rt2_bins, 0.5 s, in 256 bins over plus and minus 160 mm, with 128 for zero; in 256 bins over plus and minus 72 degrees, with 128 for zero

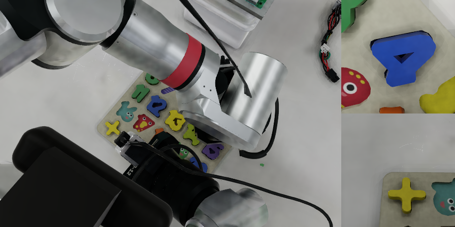R 177 57 20, 10 82 -57, 99 -12 1, 0. L 302 -69 19, 0 0 -100, 62 -78 0, 45. Camera 148 -45 826, 15 10 -98, 54 -84 0

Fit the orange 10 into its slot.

0 129 129 134 128 128 128 255 128 128 132 128 128 128 116
